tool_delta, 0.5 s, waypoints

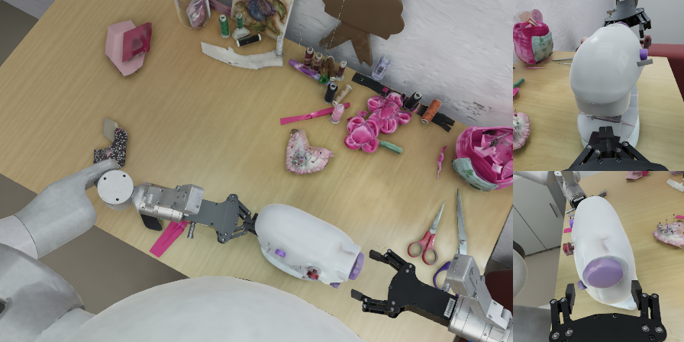R 187 770 35, -84 34 41, 50 23 83, 70. L 0 830 129, 96 21 -20, -21 0 -98, 0. Camera 905, 0 96 27, 100 0 0

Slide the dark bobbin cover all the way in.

R473457531463505493430 L495496496488467505500
